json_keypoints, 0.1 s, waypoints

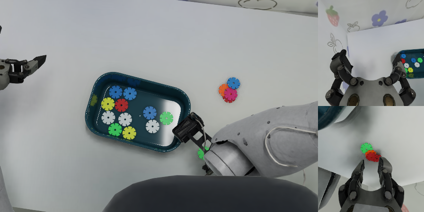R 259 -111 34, 5 1 -100, 71 -70 3, 40. L 458 347 219, 79 -21 -57, -27 -96 -2, 121. Camera 187 30 1020, 19 1 -98, 5 -100 0
{"right": {"points": [253.0, -111.5, 154.1, 238.0, -89.9, 33.3, 280.4, -131.8, 35.3]}, "left": {"points": [362.9, 372.6, 287.8, 438.8, 279.7, 217.4, 476.9, 415.0, 220.3]}}

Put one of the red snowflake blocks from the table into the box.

{"right": {"points": [253.2, -110.8, 149.2, 235.7, -92.9, 28.1, 282.8, -129.3, 30.5]}}
